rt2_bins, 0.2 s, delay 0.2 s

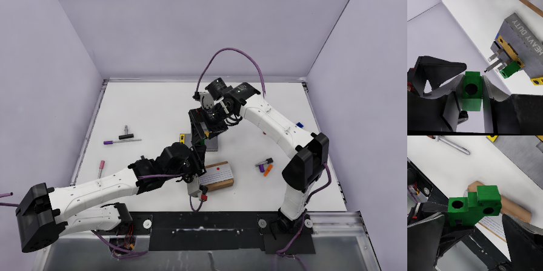R 271 9 200, 3 56 -83, 52 -72 -47, 77. L 227 12 177, 47 -68 -56, -7 60 -79, 26. Camera -109 13 853, 51 -1 -86, -1 -100 1

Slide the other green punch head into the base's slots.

0 128 129 130 129 127 128 41 128 128 128 128 128 128 255
